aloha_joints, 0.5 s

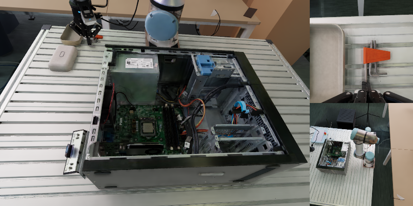R joints -13 -93 147 -143 -90 -101, 333 60 17, 0 1 -100, -100 3 0, 3. Camera 129 734 483, -12 -59 -80, -99 6 10
[-0.227, -1.625, 2.559, -2.504, -1.576, -1.763, 0.03]

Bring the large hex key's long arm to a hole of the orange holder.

[-0.257, -1.629, 2.565, -2.507, -1.577, -1.793, 0.00]
